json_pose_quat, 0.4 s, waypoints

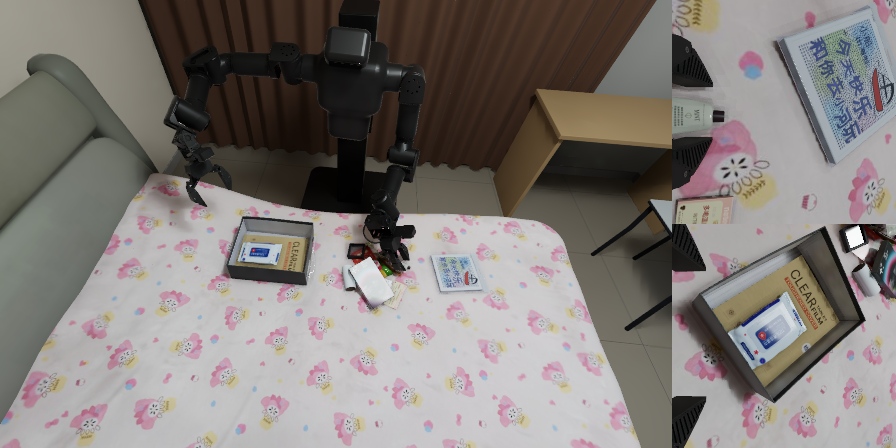R 450 -432 274, 23 41 -88, 86 -50 0, 108. L 451 299 23, 7 50 -86, 97 -25 -6, 48. Camera 1249 140 1185, -64 -10 -76, -16 99 0
{"right": {"position": [0.450, -0.432, 0.274], "rotation": [0.122, -0.842, -0.483, -0.209], "gripper": 0.108}, "left": {"position": [0.451, 0.299, 0.023], "rotation": [0.182, -0.768, -0.585, -0.186], "gripper": 0.048}}

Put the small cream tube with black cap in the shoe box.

{"right": {"gripper": 0.107}, "left": {"position": [0.452, 0.302, 0.017], "rotation": [0.179, -0.768, -0.585, -0.190], "gripper": 0.016}}
